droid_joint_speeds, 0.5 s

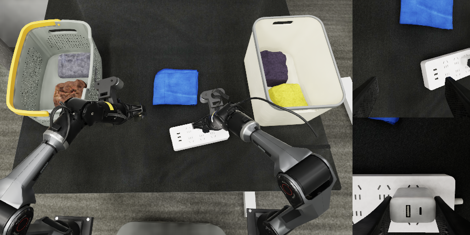R joints 32 101 -64 -12 41 26, 342 -162 73, 25 6 -97, 19 -98 0, 47. L joints -23 92 -72 -16 48 -21, 338 104 198, 29 -39 -87, -2 -92 40, 73. Camera 36 -21 958, 35 -2 -94, -4 -100 0

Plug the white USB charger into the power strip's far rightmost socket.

[0.01, -0.02, -0.02, 0.00, 0.02, 0.00, 0.29, 0.00, 0.00, 0.00, 0.00, 0.00, 0.00, 0.31]
